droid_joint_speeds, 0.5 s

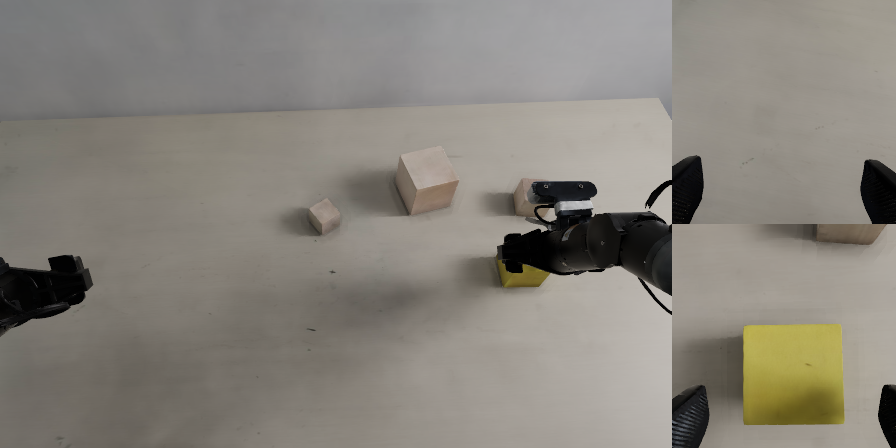R joints 1 94 -44 0 22 0, 339 -307 88, 40 0 -92, -2 -100 -1, 91. L joints 9 56 -33 0 29 1, 261 356 218, 68 14 -72, 21 -98 0, 86. Camera 5 9 726, 53 -2 -85, -3 -100 0

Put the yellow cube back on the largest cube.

[0.00, 0.30, 0.03, -0.04, -0.32, 0.02, 0.20, 0.00, 0.00, 0.00, 0.00, 0.00, 0.00, 0.14]
